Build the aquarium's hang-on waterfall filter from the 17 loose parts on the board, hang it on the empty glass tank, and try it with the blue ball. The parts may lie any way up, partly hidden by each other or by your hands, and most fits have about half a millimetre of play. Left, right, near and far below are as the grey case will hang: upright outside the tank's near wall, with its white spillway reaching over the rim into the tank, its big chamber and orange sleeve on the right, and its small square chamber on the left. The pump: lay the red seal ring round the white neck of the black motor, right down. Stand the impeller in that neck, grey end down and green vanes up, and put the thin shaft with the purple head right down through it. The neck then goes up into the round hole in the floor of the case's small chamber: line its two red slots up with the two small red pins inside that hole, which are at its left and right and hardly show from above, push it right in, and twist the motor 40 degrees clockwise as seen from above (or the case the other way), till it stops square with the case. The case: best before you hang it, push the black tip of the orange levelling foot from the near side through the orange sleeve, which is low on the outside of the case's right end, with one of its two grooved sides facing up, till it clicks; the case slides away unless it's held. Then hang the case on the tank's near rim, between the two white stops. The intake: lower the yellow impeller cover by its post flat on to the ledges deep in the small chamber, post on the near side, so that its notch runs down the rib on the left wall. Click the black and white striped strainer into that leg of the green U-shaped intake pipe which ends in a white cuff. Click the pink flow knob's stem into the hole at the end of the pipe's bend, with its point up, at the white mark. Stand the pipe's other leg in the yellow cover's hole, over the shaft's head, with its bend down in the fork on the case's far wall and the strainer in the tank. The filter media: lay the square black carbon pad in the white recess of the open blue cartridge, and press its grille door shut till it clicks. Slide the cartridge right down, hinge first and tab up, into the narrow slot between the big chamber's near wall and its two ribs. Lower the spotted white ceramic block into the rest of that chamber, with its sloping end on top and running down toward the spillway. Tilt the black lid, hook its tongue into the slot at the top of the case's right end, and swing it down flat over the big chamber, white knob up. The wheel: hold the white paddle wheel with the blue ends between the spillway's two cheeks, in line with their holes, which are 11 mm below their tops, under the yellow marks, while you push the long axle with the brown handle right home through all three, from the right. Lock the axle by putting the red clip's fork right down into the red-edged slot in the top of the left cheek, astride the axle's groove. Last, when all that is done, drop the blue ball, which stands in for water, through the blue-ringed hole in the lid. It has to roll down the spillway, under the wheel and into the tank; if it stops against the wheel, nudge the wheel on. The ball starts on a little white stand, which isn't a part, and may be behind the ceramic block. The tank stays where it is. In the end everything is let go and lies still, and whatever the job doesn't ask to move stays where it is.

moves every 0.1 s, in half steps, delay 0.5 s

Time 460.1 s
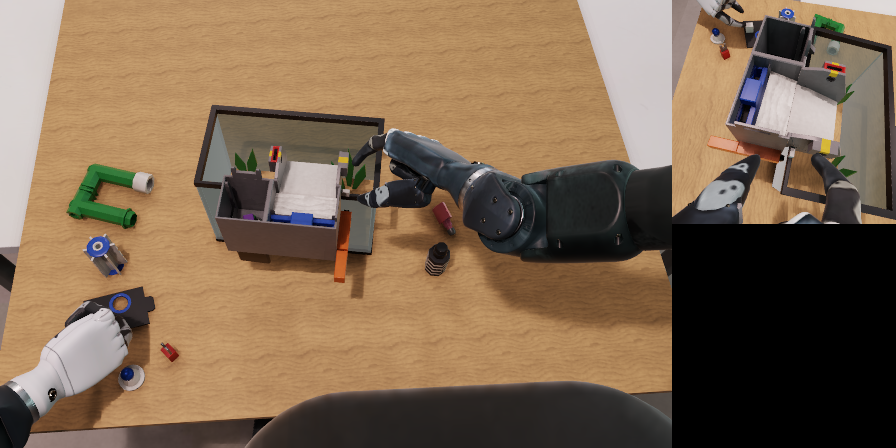C562 R508659349438578502487487598040e581588302 L420704320472564571595508530032e379645231

R549514515511484477494
R541512515509490483500
R541510517509490485500e522510495
R551518515509484477500e528514496
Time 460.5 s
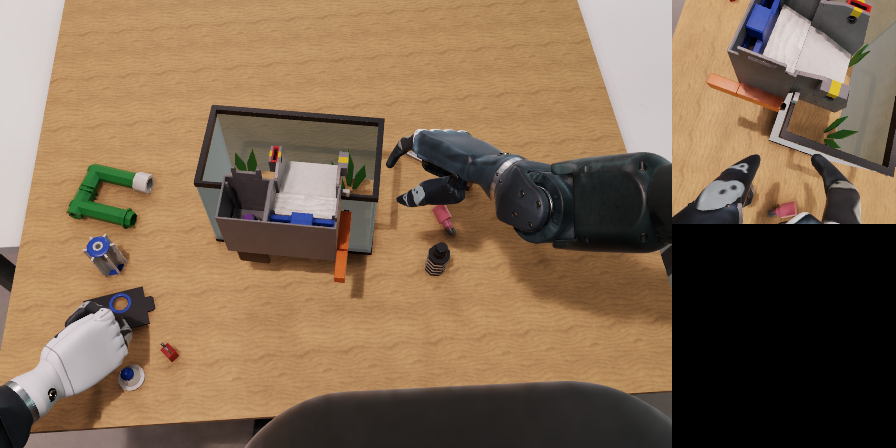C562 R519664352451587502477485596040e584587301 L420704320472564571595508530032e379645231

R549518515505494482500
R553522515507494482495
R557526517511486477495
R543520515507492482500e524520497
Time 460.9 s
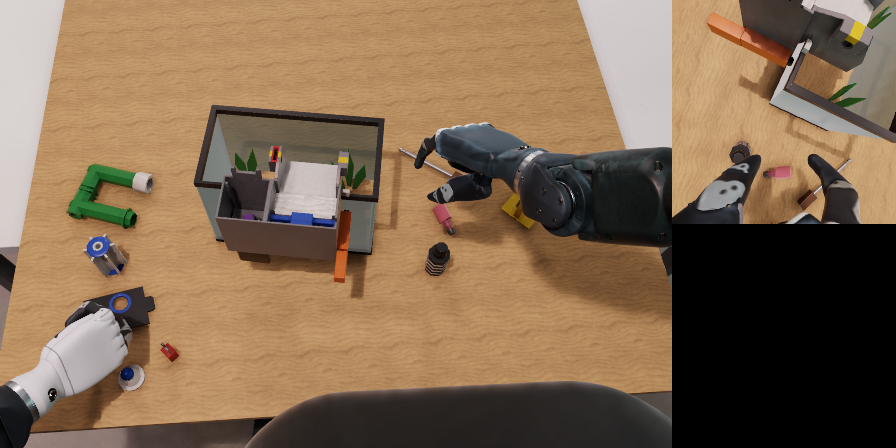C562 R528667354463593504465482592036e585587300 L420704320472564571595508530032e379645231

R543520513505490482500e530524498
R557528516507488478500
R553526513505494482500
R545526511507490482500
